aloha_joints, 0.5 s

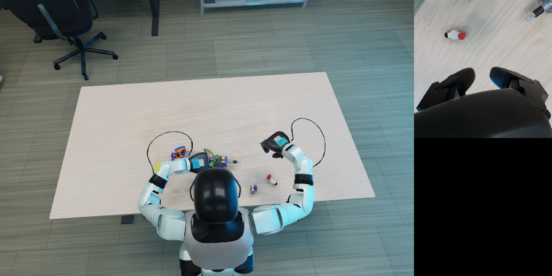R joints -29 -57 -11 13 -36 -42 34, 299 -248 173, -1 0 -100, 70 72 0, 20, tips -11 68 125, -10 95 123, -47 42 56. L joints -45 44 -26 -4 51 -49 -17, 259 52 127, 17 -3 -99, -11 -99 1, 11, tips 9 71 124, 9 90 127, 46 40 54. Camera -112 27 1105, 47 -1 -88, -5 -100 -2
[-0.787, 0.761, -0.455, -0.074, 0.895, -0.863, -0.303, 0.12, 0.009, 0.071, 0.124, 0.009, 0.090, 0.127, 0.046, 0.040, 0.054, -0.506, -0.988, -0.183, 0.231, -0.624, -0.728, 0.598, 0.21, -0.011, 0.068, 0.125, -0.010, 0.095, 0.123, -0.047, 0.042, 0.056]

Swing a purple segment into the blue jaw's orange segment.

[-0.650, 0.744, -0.340, -0.237, 0.921, -0.499, -0.489, 0.00, 0.009, 0.071, 0.124, 0.009, 0.090, 0.127, 0.046, 0.040, 0.054, -0.506, -0.988, -0.183, 0.231, -0.624, -0.728, 0.598, 0.27, -0.010, 0.069, 0.125, -0.010, 0.095, 0.123, -0.047, 0.042, 0.055]
